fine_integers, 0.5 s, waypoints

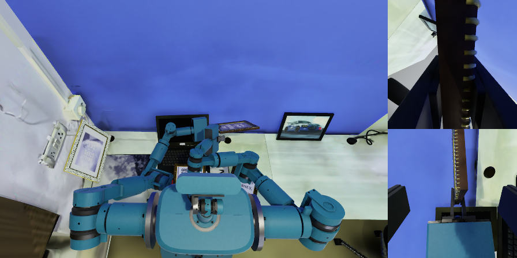R 466 -96 361, 69 -41 -60, -68 -5 -73, 72. L 592 -105 229, 24 -96 -12, 68 8 73, 15. Camera -108 33 1328, 53 1 -85, 2 -100 1
46556,-9554,36078,-17012,19506,-12209,7200,59179,-10471,22881,14999,8066,-3716,1491

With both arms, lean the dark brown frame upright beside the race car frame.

48958,-10847,33515,-17379,19422,-12340,7200,59588,-11466,22647,15158,8309,-3568,0
